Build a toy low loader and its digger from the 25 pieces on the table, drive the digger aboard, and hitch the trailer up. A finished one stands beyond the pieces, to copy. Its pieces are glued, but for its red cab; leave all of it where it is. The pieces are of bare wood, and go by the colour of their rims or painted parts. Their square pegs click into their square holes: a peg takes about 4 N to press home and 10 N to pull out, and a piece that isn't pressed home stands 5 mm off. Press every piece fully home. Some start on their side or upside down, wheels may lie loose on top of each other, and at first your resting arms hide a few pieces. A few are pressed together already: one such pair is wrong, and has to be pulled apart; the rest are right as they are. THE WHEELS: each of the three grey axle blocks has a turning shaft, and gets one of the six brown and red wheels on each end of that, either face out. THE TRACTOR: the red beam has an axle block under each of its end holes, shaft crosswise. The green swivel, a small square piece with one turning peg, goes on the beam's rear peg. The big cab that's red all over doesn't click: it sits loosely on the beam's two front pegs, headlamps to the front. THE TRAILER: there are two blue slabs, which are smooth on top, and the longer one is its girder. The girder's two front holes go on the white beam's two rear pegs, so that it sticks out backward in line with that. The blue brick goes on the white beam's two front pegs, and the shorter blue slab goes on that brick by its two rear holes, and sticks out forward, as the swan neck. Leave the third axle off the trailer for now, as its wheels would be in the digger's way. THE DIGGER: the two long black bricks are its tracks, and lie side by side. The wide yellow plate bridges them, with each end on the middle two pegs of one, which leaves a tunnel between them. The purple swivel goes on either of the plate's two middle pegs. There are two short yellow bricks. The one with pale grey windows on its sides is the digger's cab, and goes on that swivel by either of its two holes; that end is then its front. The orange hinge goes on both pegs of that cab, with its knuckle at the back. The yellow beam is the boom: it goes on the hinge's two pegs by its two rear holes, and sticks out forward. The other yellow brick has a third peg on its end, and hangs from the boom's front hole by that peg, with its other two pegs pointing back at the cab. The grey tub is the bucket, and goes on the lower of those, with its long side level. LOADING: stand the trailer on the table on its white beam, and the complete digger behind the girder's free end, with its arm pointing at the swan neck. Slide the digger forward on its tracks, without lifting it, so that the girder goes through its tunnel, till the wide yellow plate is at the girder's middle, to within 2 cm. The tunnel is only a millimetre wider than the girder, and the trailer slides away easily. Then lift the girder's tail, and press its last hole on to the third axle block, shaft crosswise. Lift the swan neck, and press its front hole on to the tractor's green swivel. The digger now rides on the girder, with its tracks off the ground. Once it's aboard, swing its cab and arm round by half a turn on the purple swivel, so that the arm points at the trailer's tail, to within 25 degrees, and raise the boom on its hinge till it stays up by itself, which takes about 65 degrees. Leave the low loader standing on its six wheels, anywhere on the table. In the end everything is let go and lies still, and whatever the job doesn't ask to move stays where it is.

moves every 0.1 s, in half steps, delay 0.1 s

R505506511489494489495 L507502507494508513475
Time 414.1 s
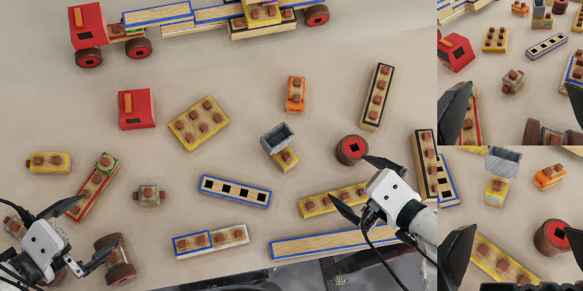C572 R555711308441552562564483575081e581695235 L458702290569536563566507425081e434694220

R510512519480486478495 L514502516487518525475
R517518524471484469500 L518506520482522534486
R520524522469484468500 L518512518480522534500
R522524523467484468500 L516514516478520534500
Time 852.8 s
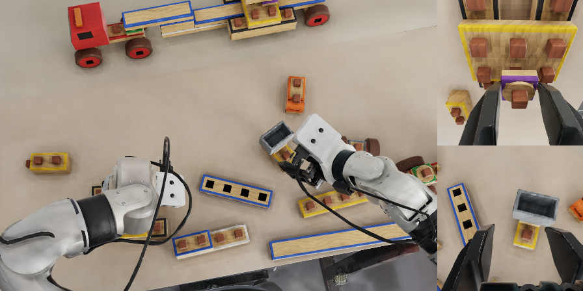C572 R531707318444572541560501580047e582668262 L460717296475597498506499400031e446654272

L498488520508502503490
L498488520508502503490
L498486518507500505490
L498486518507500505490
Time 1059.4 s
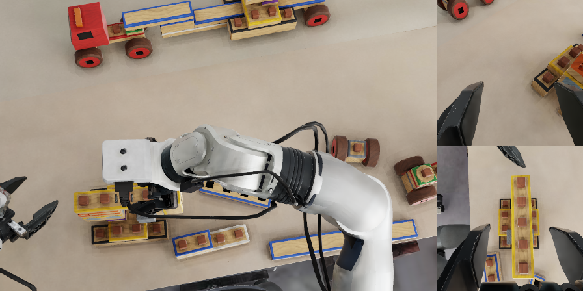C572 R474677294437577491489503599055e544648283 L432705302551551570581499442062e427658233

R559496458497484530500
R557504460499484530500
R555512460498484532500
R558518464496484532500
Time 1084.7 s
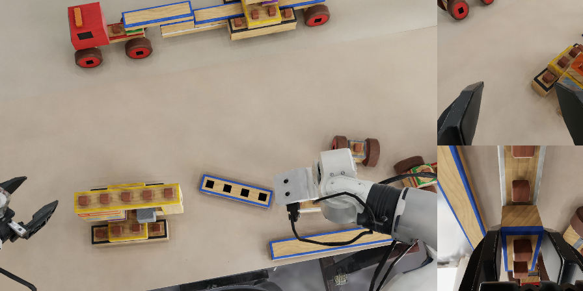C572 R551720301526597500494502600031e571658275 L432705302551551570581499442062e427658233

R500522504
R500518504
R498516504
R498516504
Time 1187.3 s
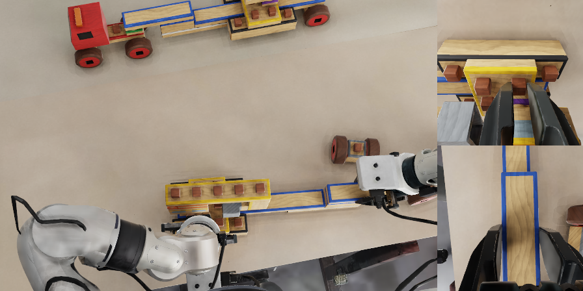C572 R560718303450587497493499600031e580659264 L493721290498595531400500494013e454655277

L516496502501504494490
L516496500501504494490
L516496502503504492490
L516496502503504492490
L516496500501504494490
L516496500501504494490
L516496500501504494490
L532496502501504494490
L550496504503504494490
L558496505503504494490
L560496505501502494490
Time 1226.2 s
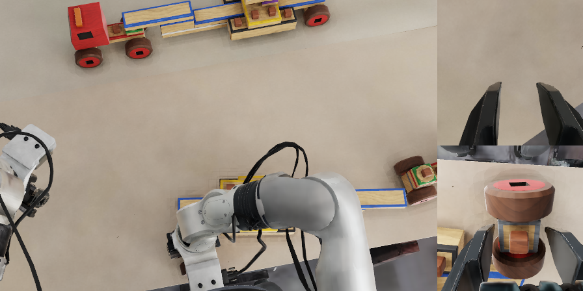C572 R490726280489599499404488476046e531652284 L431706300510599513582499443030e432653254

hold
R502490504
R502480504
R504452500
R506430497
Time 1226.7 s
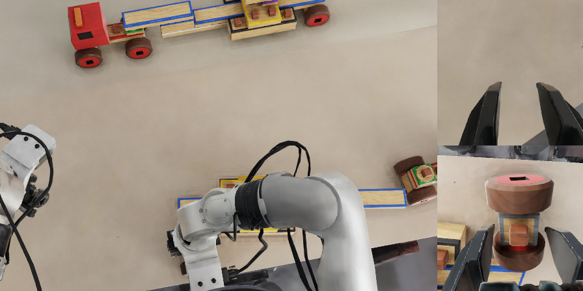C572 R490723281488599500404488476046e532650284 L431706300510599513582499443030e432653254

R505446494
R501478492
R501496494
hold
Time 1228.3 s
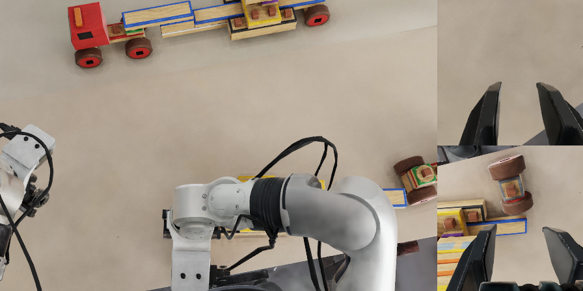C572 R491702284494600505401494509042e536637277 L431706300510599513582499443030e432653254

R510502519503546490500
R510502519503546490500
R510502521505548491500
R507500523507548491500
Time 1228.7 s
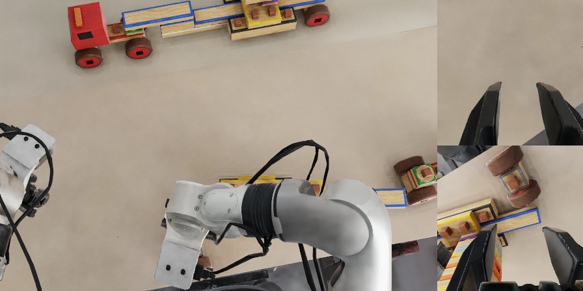C572 R492702286502600508406499534042e533636276 L431706300510599513582499443030e432653254

R509500523507548493500
R509500525507548493500
R509502523507548493500
R509500525507548491500
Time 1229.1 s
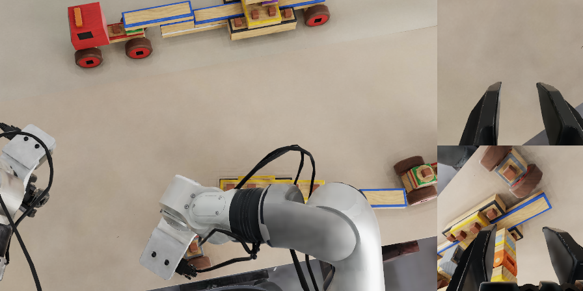C572 R493702289509599509418502557042e529635275 L431706300510599513582499443030e432653254

R509500525507548491500
R509498525507548491500
R511498525507548493500
R511500527509548493500
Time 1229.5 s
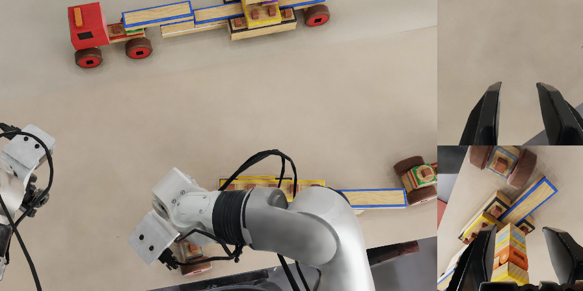C572 R493703291517598508436504577042e525636274 L431706300510599513582499443030e432653254

R511502527509548491500
R511504525507548491500
R513506526507548491500
R513510526507548493500
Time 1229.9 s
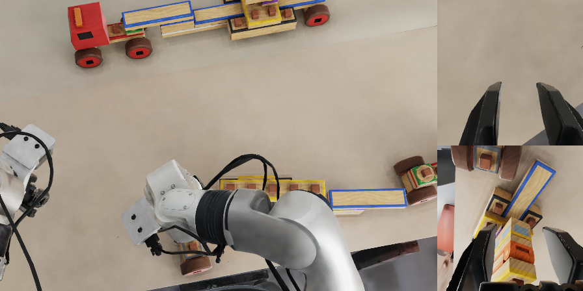C572 R494703294523597506458504591042e520639273 L431706300510599513582499443030e432653254

R513514526509548491500
R513524528509548491500
R515530528509548491500
R513536526507536493500
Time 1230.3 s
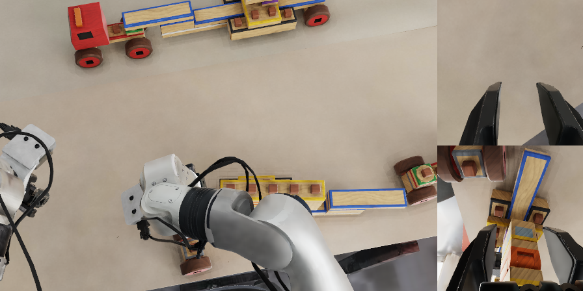C572 R495708297529596501483504599042e516644274 L431706300510599513582499443030e432653254

R512534521507524495500
R510530519508514497500
R510524517508510497500
R508522515506508497500
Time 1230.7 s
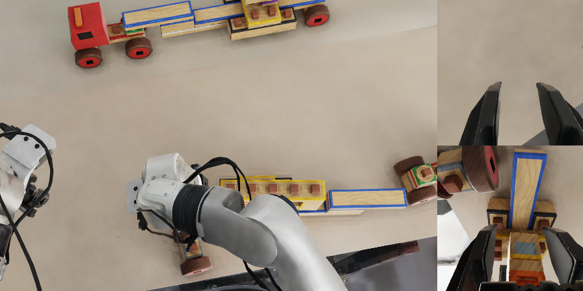C572 R496714298531595499494503600042e513650275 L431706300510599513582499443030e432653254

R507518513506506497500
R507516513506506497500
R509516513506506497500
R509516513504506496500
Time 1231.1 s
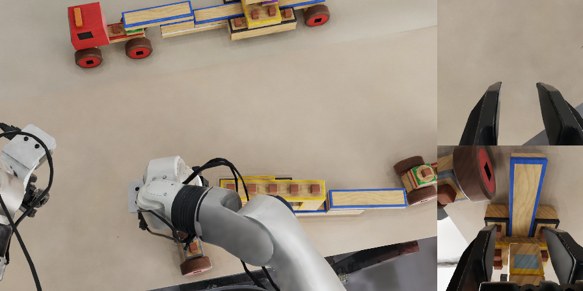C572 R495717298531595498496503600042e513653276 L431706300510599513582499443030e432653254

R508512515504506496500
R508506515506504497500
R508502515506502497500
R509500513506502497500
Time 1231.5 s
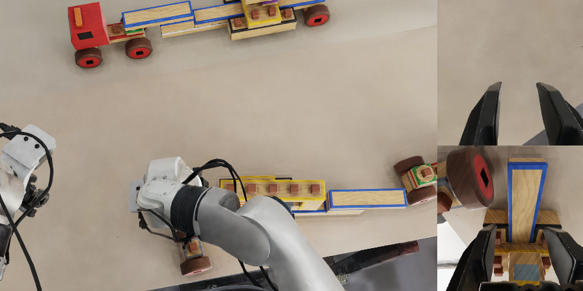C572 R495719298531595498498503600042e512654276 L431706300510599513582499443030e432653254

R509500511504502496500
R509500511504502496500
R509500511
R509500511504502496500
R509500513506502497500
R509500513506502497500
R509500511
R507500509
R507500509
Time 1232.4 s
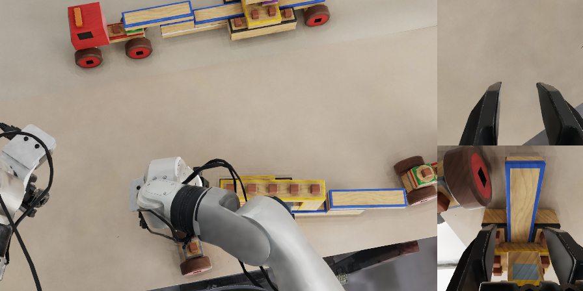C572 R496719298531595499498502600042e512654276 L431706300510599513582499443030e432653254

R509500509
R509500509
R511506511
R513510514504502496500
R512512515506502497500
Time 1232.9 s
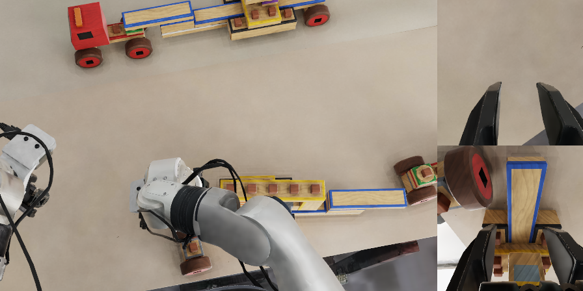C572 R496720298531595498498503600042e513655276 L431706300510599513582499443030e432653254

R512512517508500497500
R512512517508500497500
R513512514506502497500
R511508511504502496500
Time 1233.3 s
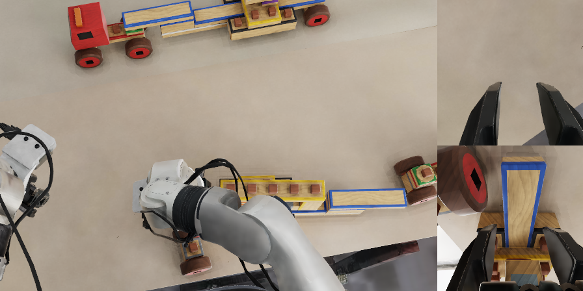C572 R497722299531595500498500600042e513656277 L431706300510599513582499443030e432653254

R511502511
R509500511
R509500513504502496500
R509500513504502496500
R509500513506502497500
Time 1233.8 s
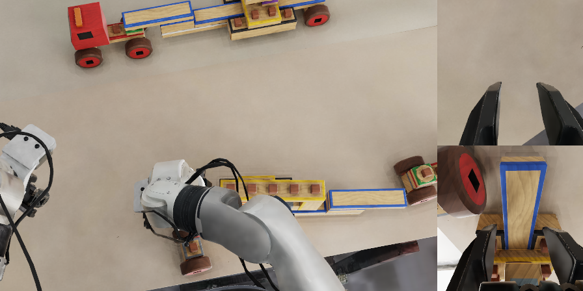C572 R497722299531595500499501600042e513657277 L431706300510599513582499443030e432653254

R509500513506500497500
R509500511504500496500
R509500509
R509500509
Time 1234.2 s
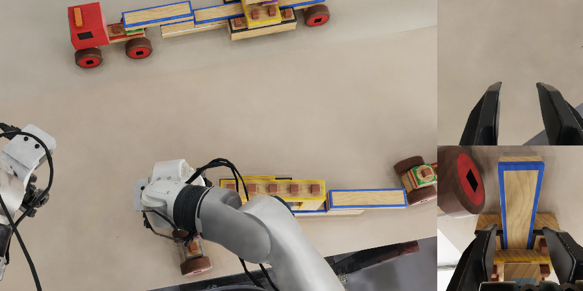C572 R497722299531595500498500600042e513657277 L431706300510599513582499443030e432653254

R509500511504500496500
R509500511504500496500
R509500511
R511502513507500495500
R513504514507500495500
R513508514507500495500
R511512511504500496500
R511514511
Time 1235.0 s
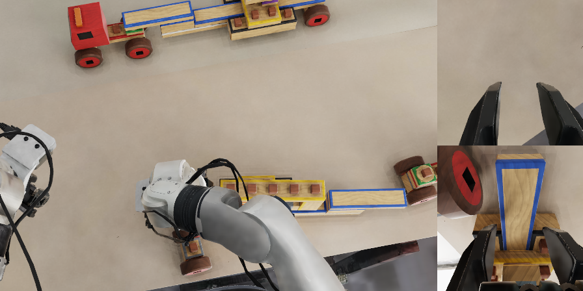C572 R498724300532595501498500600042e513658277 L431706300510599513582499443030e432653254

R509512509
R507512511
R505512509
R505508509
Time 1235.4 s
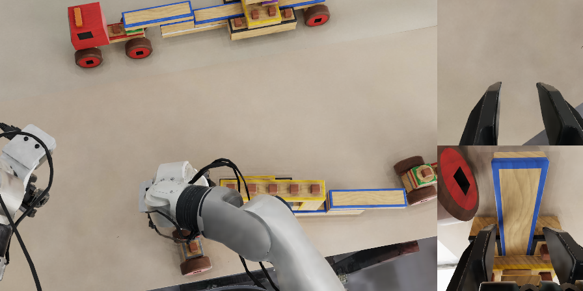C572 R498726300532595500498500600042e513659278 L431706300510599513582499443030e432653254

R505502509
R505500509
R505500509
R505500507
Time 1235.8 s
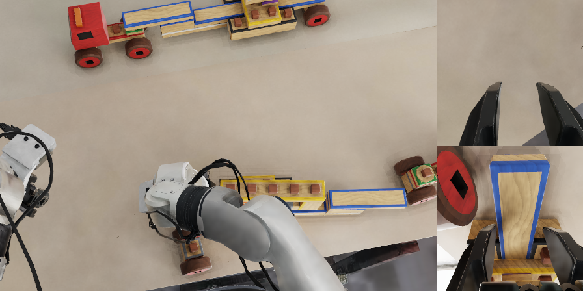C572 R499726300533595502498499600042e513660278 L431706300510599513582499443030e432653254

R505500507
R505500507
R505500507
R505500507
R505500507
R505500507
R505500507
R503500506
R504500504
R502500502
R502500498
R502500498502502498460
R502500498500502498460
R502498504502500498470
R502498504502500498470
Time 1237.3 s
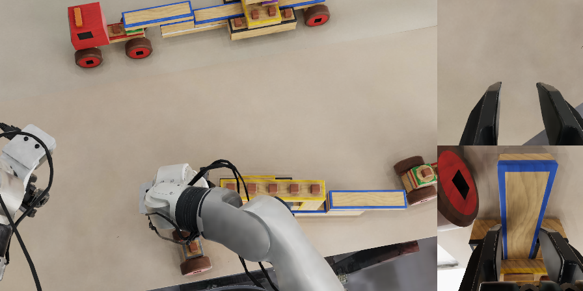C572 R498727300533594502498499600031e513660278 L431706300510599513582499443030e432653254

R504498504502500498470
R504498504
R504500504
R504498504
R504498504
R504498504
R504498504
R504498504
R504498504
R504498504
R504498504
R502498504
R502498504
R502498504
R501498506
R502498504
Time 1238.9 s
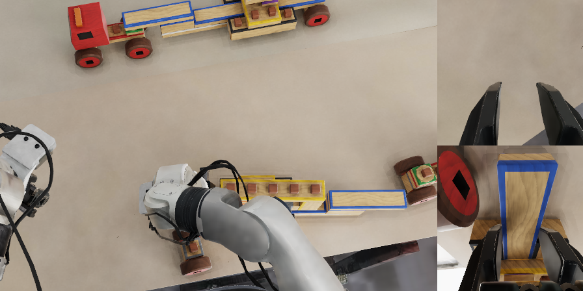C572 R498727300533594502498499600031e513659278 L431706300510599513582499443030e432653254

R502496502502500500490
R502492500500500502490
R500482498499500508490
R500474500501500512490
R500468500500502514490
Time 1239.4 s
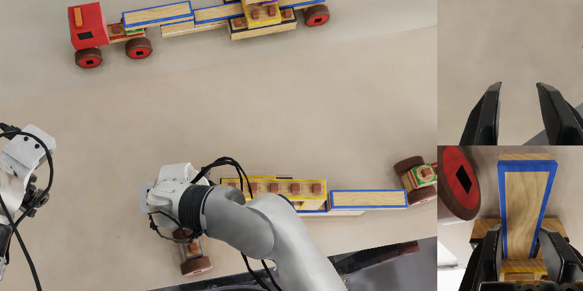C572 R499724300530596501498499600031e516657279 L431706300510599513582499443030e432653254

R498468498500500514490
R496466498500500514490
R494464495498500514490
R494474495499500510490
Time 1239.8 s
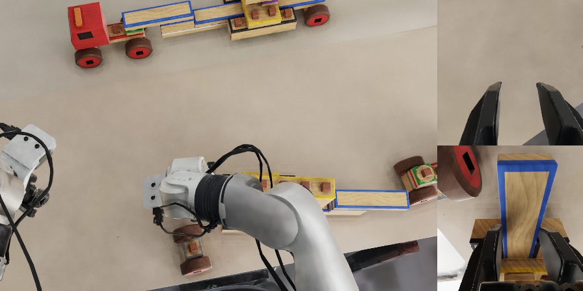C572 R500719300522598501499499600031e520652281 L431706300510599513582499443030e432653254

R494486497499498506490
R494494499
R494494499
R494492501
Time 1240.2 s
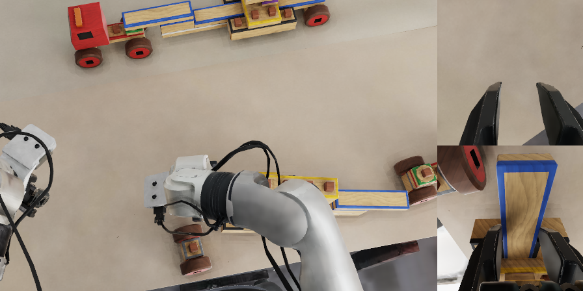C572 R500718299521598500498500600031e522650281 L431706300510599513582499443030e432653254

R494492501
R494494501
R494494503
R494492503
R494494501
R494494503
R494492503
R494494501
R497492490502494502490
R499492476502488502490
R500492464502484502490
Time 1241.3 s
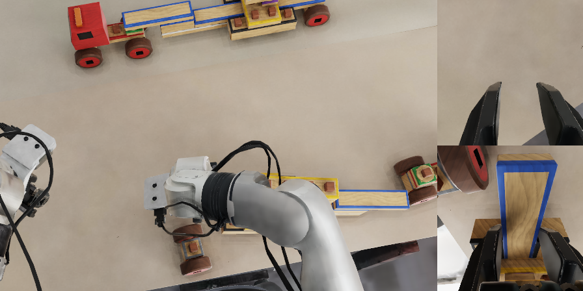C572 R500718298521598501495500600031e523650281 L431706300510599513582499443030e432653254

R500492462502484502490
R503490460500484502490
R503490460500484502490
R499492472500488502490
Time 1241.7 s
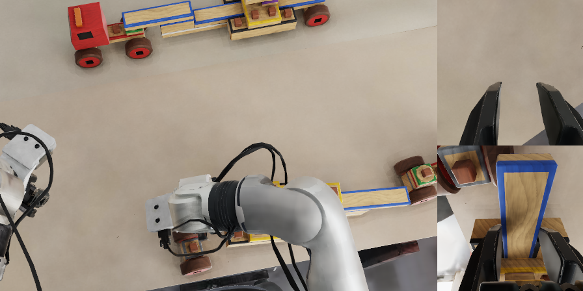C572 R501717291520598503486500599031e525648281 L431706300510599513582499443030e432653254

R499494476500490502490
R499492478500490502490
R499492478500490502490
R498492482500492502490
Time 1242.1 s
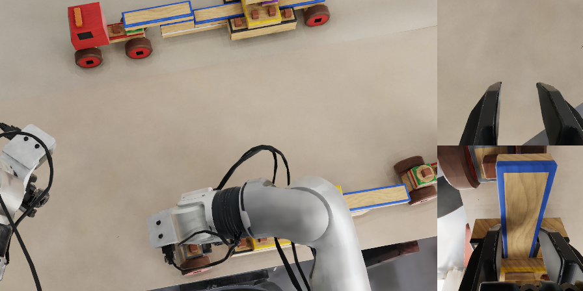C572 R502717287520598504480500598031e526647281 L431706300510599513582499443030e432653254

R498494484502494500490
R498496482502494500490
R498496482500492500490
R496498485
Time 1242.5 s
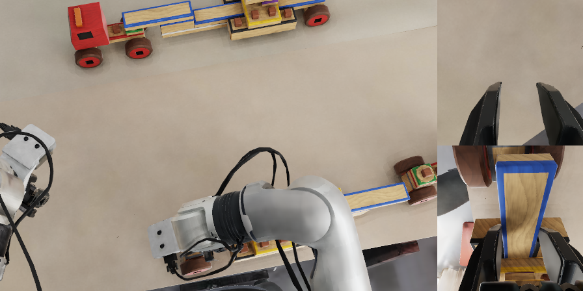C572 R502717285520598506476499597031e526646281 L431706300510599513582499443030e432653254

R495500491500496498490
R494500495
R494498497
R496496500
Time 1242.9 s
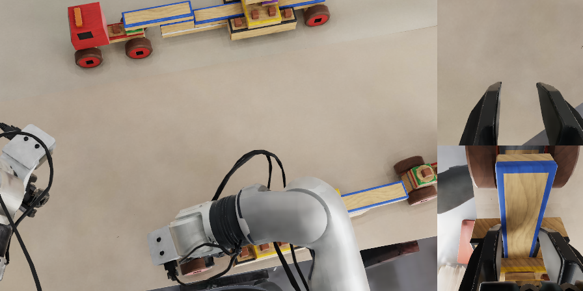C572 R502718284521598506475500597031e525646280 L431706300510599513582499443030e432653254

R496496500
R496496500
R496496500
R496496498
R496496498
R496496500
R496496500
R496498500
R496498498
R496498498
hold
R496500498
R496502498
R498504500500500498490
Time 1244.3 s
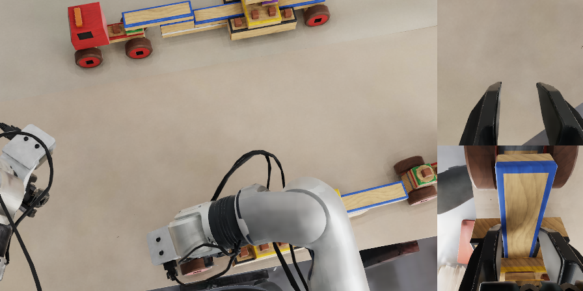C572 R502718284521598506475499597031e525647280 L431706300510599513582499443030e432653254

hold
hold
hold
hold
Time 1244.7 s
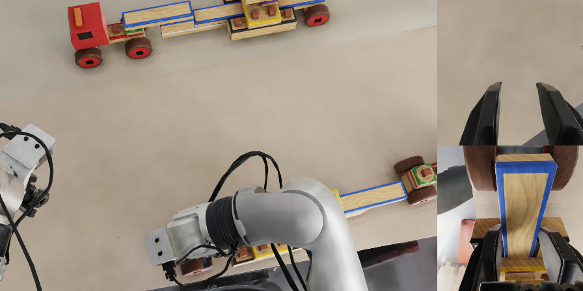C572 R501718284522597506475499597031e524647280 L431706300510599513582499443030e432653254

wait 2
R502502500
R502504498
R504504498500500498490
R502504498
R502502498
hold
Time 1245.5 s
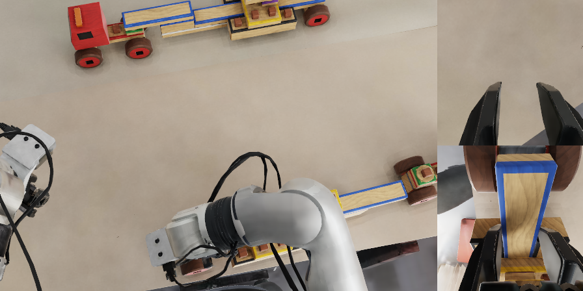C572 R501719284522597507474499597031e524647280 L431706300510599513582499443030e432653254

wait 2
R504502500
R504502500
R506502501
R506502501
R504500500
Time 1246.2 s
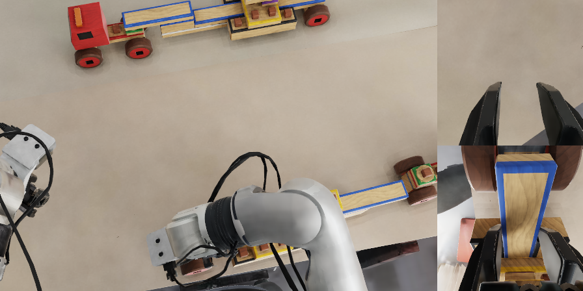C572 R502719284522597507474499597031e524647280 L431706300510599513582499443030e432653254

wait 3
R502502500
R502504500500500498490
R500506498
R500506498
R500504498
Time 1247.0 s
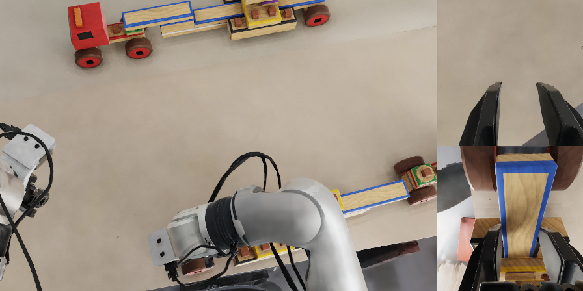C572 R502719284523597507474499597031e524648280 L431706300510599513582499443030e432653254

hold
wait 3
R498504498500500498490
R498504498
R498504498
